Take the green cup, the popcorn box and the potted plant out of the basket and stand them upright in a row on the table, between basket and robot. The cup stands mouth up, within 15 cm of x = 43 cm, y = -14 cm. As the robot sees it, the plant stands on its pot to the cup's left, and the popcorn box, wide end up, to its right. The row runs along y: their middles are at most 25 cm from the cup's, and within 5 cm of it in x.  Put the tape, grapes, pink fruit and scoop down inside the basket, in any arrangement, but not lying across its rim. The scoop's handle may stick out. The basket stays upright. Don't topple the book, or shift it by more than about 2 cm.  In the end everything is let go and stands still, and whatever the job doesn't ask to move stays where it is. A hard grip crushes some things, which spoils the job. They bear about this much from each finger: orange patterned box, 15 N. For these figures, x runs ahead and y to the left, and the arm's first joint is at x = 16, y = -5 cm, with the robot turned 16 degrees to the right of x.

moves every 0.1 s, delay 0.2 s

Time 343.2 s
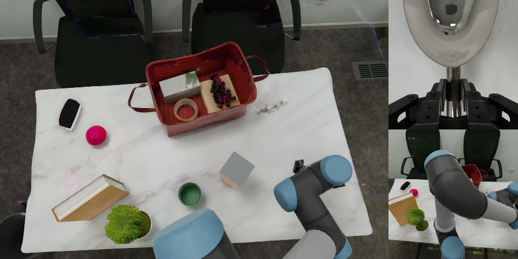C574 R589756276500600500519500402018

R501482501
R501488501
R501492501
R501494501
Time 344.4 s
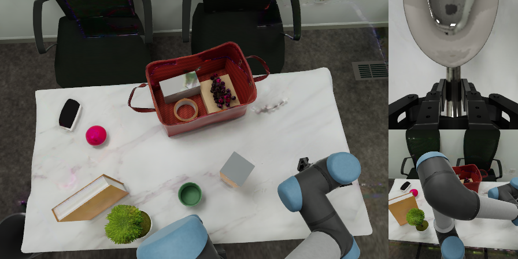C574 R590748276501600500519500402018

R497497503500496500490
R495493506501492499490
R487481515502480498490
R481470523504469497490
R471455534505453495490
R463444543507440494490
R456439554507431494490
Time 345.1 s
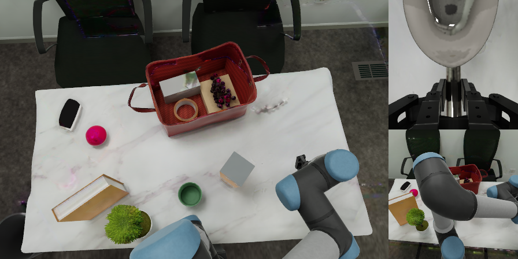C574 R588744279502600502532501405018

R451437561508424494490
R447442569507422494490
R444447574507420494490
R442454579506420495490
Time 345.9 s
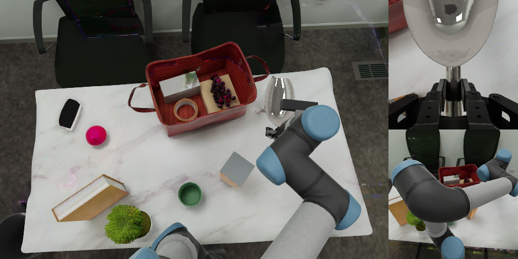C574 R565719309500599516600501497018

R434497583500419495490
R433510577498419494490
R432522572497418493490
R431536565495419492490
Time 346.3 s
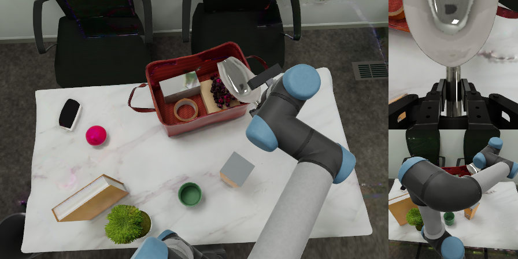C574 R551714330493599515580497559018

R431547559494419490490
R436553550494426490490
R442556543494433491490
R455558532495449493490
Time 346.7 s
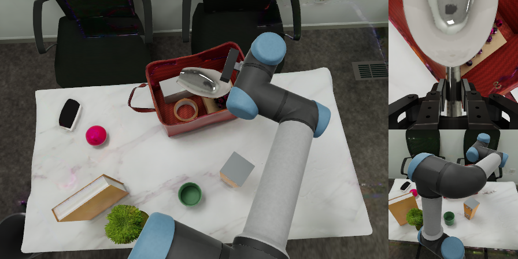C574 R535721346493600507525495597018

R467560523496463495490
R479556514498477496490
R488552508499486498490
R493545504499493499490
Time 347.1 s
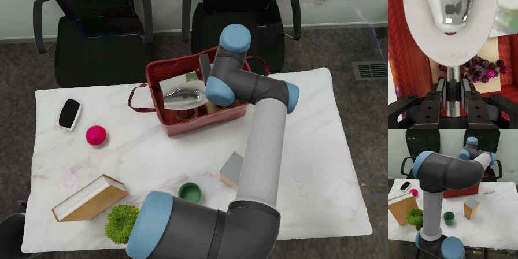C574 R524734355498600500479499598018

R496540501499496499490
R497534500
R498530499
R498523499
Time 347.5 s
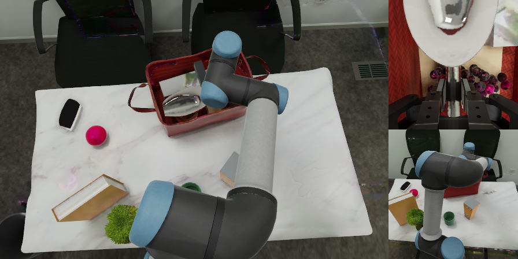C574 R522744357499600500471500596018

R498516499
R498511498
R498508498
R498506498
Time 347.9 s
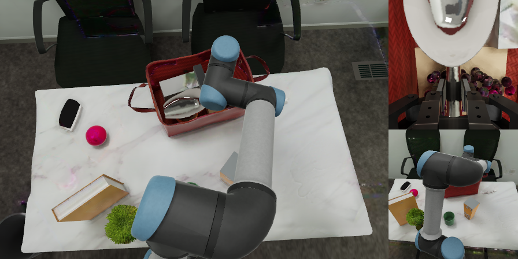C574 R522749357500600500470500595018

R498506498
R498505499
R499504499
R499502500
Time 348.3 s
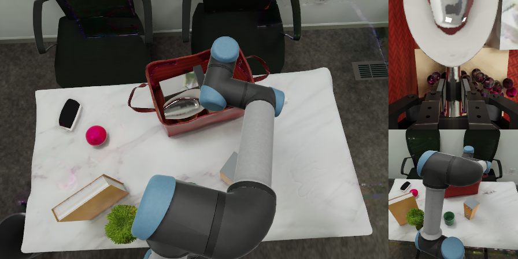C574 R522750357500600500470500595018

hold
hold
hold
hold
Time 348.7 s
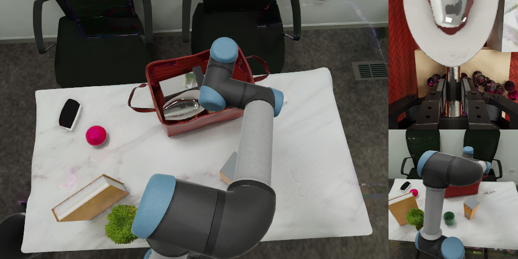C574 R521751356500600499470501595018

hold
R501499500500500500522
R501500500500500500522
R501499500500500500522
R501498500500500500522
R501492500500500500515
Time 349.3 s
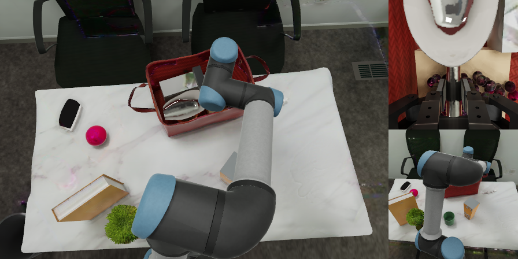C574 R521751356500600499470501595022

R501487500
R500471500
R500457501
R488451497500497500500
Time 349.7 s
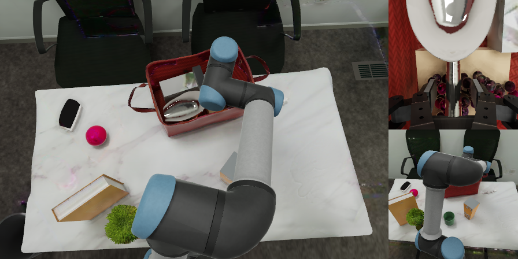C574 R521750356500600499469501595040

R476449492500493500500
R453453485498486500500
R434457478497481500500
R418461473496475500500
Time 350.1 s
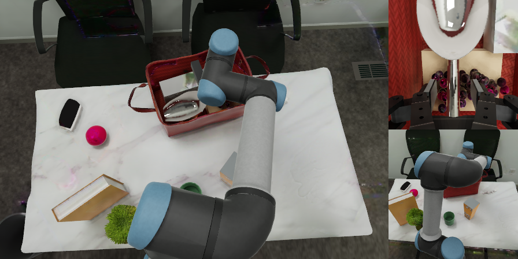C574 R519740356499600498467502594040

R408464470496470500500
R402469468497465500500
R398473468497460500500
R396478468499455500500
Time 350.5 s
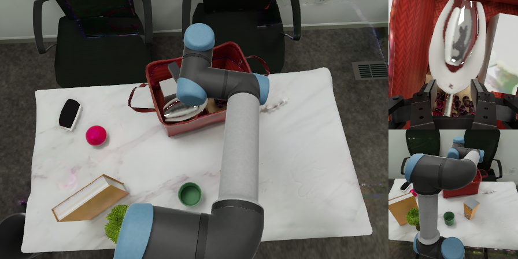C574 R501731350500600495450505586040

R394483468499451501500
R393488468500447502540
R393493469501444502540
R393501469502445502540
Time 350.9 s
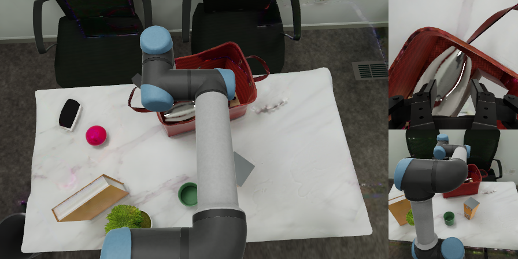C574 R476727343502600493423506563040

R394508469502447503540
R396521468503452503530
R399531468502457503515
R404543468503465503500
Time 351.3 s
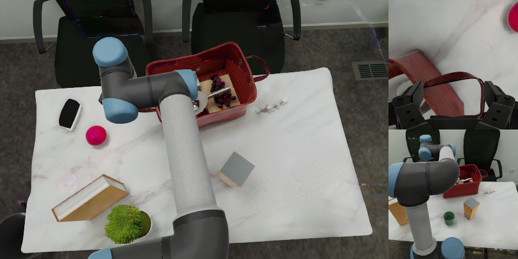C574 R450726336503600495403504522075

R409553467502472502500
R419556469502479502500
R428555472502483502500
R444545477501488502500
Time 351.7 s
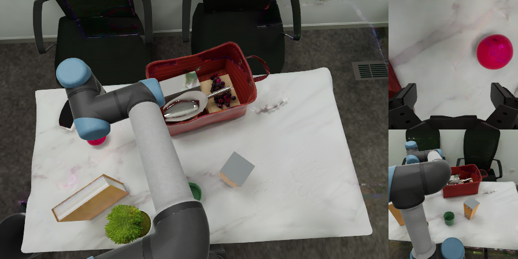C574 R427735329502600498400502491084

R458536482501491501500
R473524488500495501500
R484515492500497500500
R492509495
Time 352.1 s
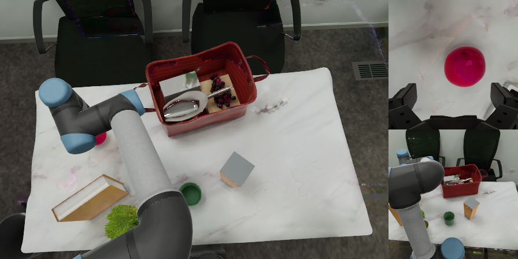C574 R412746323501600500402500480084

R496506497
R498504498
R499503499
R500502499
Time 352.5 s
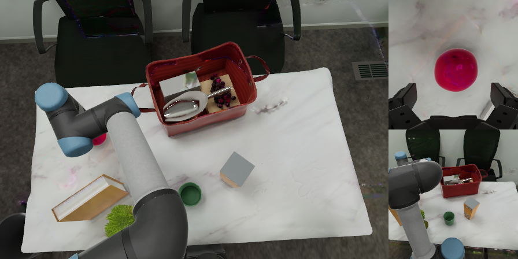C574 R409749322500600500402500478084

hold
hold
hold
hold
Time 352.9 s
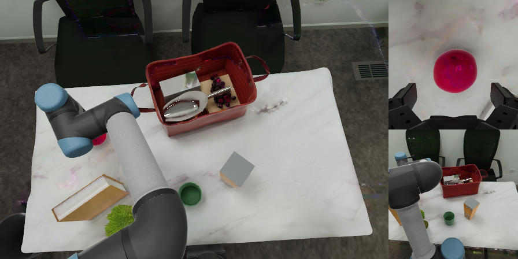C574 R409749322501600499402500478084

hold
R500505501
R499510501
R498522501
R497533501
R497536500
R498537500
R498534500
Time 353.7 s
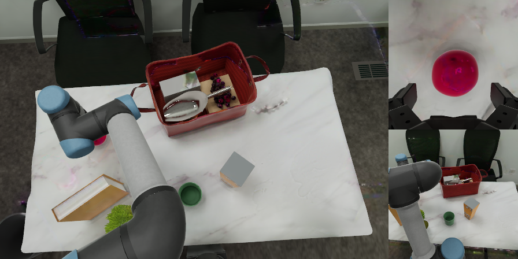C574 R409754322501600500402500478084

R499532500
R499531500
R500530500
R500528500
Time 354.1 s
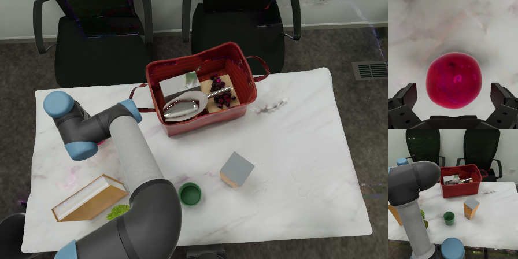C574 R408762322501600500402500478084

R500525500
R500519500500500501460
R500513500500500501460
R500507500500500501460
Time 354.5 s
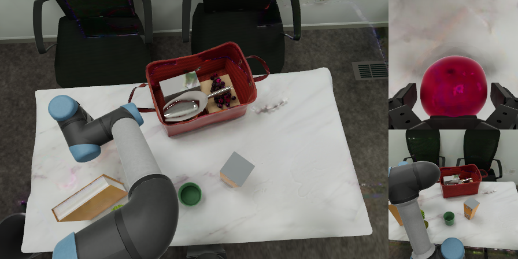C574 R408769322501600500402500478084

R500503500
R500497500500500500460
R501492499500500500460
R501483499500500500460
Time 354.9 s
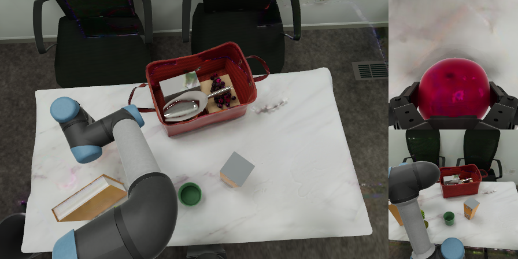C574 R408771322500600500402500478073

R501475499
R500464500
R500456501
R499458502
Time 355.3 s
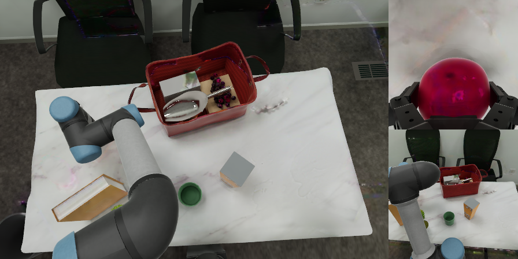C574 R408769321500600499402500478073

R499462502
R499472502
R499480502
R499487502
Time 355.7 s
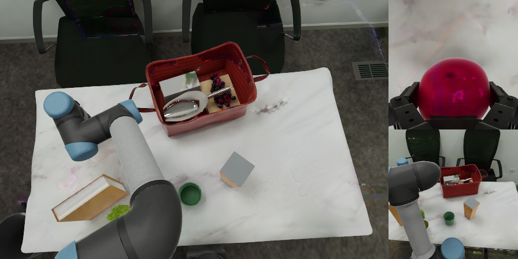C574 R408760321500600499402500478073

R499490502
R499493502
R500496501
hold
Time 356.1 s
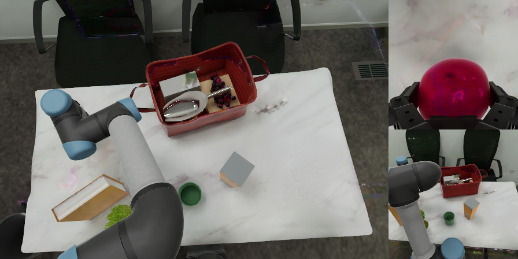C574 R408757321500600500402500478073

hold
hold
R500502500
R500502500
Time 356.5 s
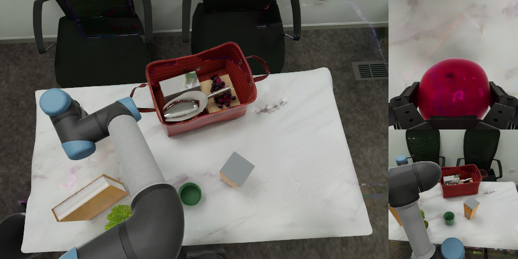C574 R408756322500600500402500478073

R500502500
R501503500
R501503500
R501502500
R501502500
R500502500
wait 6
